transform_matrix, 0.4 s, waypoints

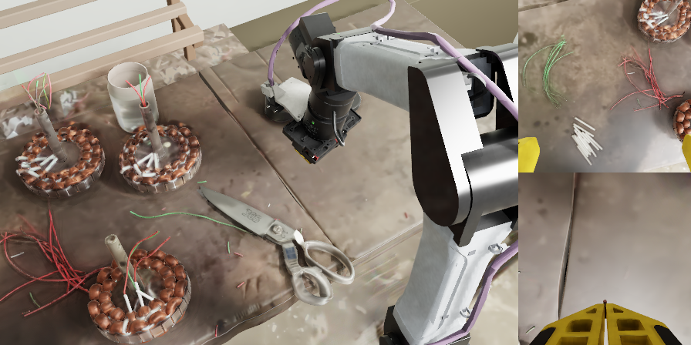R 354 -259 77, 24 -1 -97, 40 -91 11, 1. L 276 291 307, 48 -2 -88, -2 -100 1, 94. Camera -125 2 702, 58 -21 -78, -33 -94 1
right matrix: 0.886 0.399 0.238 0.354 0.414 -0.910 -0.014 -0.259 0.211 0.111 -0.971 0.077; gripper: 0.001
left matrix: 0.879 -0.018 0.476 0.276 -0.012 -1.000 -0.016 0.291 0.476 0.008 -0.879 0.307; gripper: 0.094

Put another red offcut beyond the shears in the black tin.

right matrix: 0.853 0.359 0.380 0.530 0.394 -0.919 -0.018 -0.276 0.343 0.165 -0.925 0.113; gripper: 0.000
left matrix: 0.879 -0.019 0.476 0.276 -0.012 -1.000 -0.016 0.291 0.476 0.009 -0.879 0.307
